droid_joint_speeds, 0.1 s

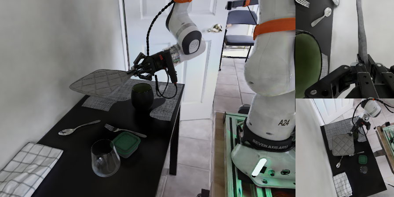R joints -38 20 -12 -135 92 102 -58, 495 -216 179, 80 55 -24, 27 4 96, 6. Camera 178 498 551, 27 -79 -54, -95 -29 -4

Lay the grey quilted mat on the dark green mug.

[-0.04, -0.37, -0.02, -0.56, 0.36, 0.15, -0.23, 0.99]
